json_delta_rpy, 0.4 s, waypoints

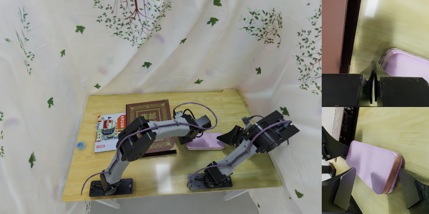R 197 -335 48, 65 68 -34, 22 -60 -77, 81. L 211 -134 32, 42 9 -90, 28 -96 3, 0. Camera -169 -17 908, 56 -1 -83, -6 -100 -3

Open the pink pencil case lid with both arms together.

{"right": {"position": {"x": -4.3, "y": 6.1, "z": 1.6}, "rotation": {"roll": 1.6, "pitch": 1.5, "yaw": 0.7}}, "left": {"position": {"x": 16.5, "y": -11.9, "z": 10.5}, "rotation": {"roll": -3.4, "pitch": -3.1, "yaw": 1.8}}}
